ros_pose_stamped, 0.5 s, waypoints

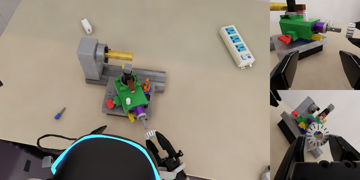R 221 -40 95, 66 73 17, 41 -55 73, 35. L 195 73 82, 89 -45 -1, -45 -89 1, 69. Camera 46 -38 710, 44 13 -89, 28 -96 0
right_pose: {position: {x: 0.2206, y: -0.0400, z: 0.0949}, orientation: {x: -0.432, y: -0.476, z: -0.766, w: 0.001}}
right_gripper: {position: 0.0353}
left_pose: {position: {x: 0.1953, y: 0.0735, z: 0.0818}, orientation: {x: 0.690, y: -0.163, z: 0.685, w: 0.166}}
left_gripper: {position: 0.0692}

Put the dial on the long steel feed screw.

right_pose: {position: {x: 0.2159, y: -0.0345, z: 0.0962}, orientation: {x: -0.431, y: -0.473, z: -0.769, w: 0.013}}
right_gripper: {position: 0.0000}
left_pose: {position: {x: 0.1953, y: 0.0735, z: 0.0818}, orientation: {x: 0.691, y: -0.163, z: 0.685, w: 0.167}}
left_gripper: {position: 0.0698}
